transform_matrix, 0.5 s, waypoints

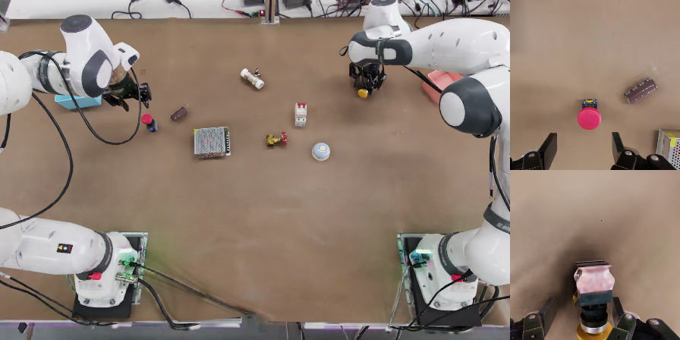R 624 -363 16, -20 -12 -97, -65 -72 22, 62. L 467 446 155, 0 -1 -100, 16 -99 1, 60. Camera -69 40 1031, 33 2 -94, 0 -100 -2
right matrix: 0.731 -0.654 -0.197 0.624 -0.680 -0.723 -0.121 -0.363 -0.064 0.223 -0.973 0.016; gripper: 0.062
left matrix: 0.986 0.164 0.001 0.467 0.164 -0.986 -0.006 0.446 0.000 0.006 -1.000 0.155; gripper: 0.060

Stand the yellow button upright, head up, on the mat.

right matrix: 0.707 -0.689 0.159 0.631 -0.628 -0.716 -0.306 -0.371 0.325 0.117 -0.939 0.025
